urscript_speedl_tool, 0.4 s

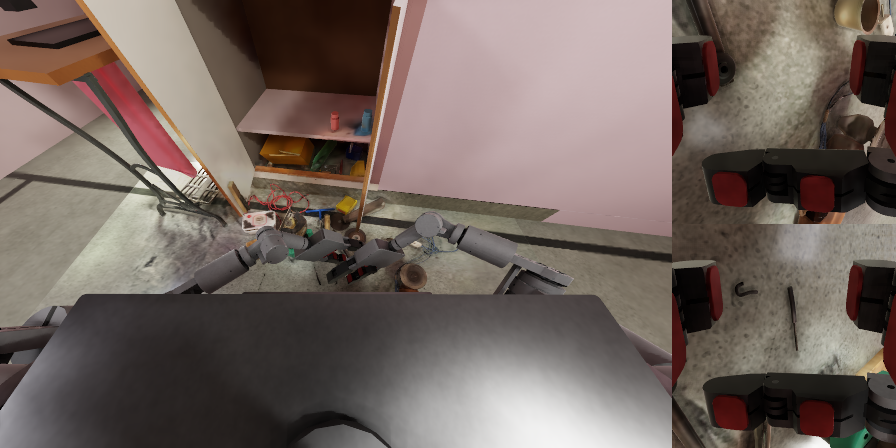R 18 832 243, -64 74 -18, -73 -67 -14, 106. L 80 832 362, 66 73 18, 73 -68 10, 106. Base. Camera 931, 0 84 54, 100 0 0

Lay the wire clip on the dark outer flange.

speedl(in_tool([0.000, 0.000, 0.000, 0.00, 0.00, 0.00]), a=5) # right
rq_move(1) # right
speedl(in_tool([0.000, 0.000, 0.000, 0.00, 0.00, 0.00]), a=5) # left
rq_move(0) # left
set_base([-0.038, 0.031, 0.000])
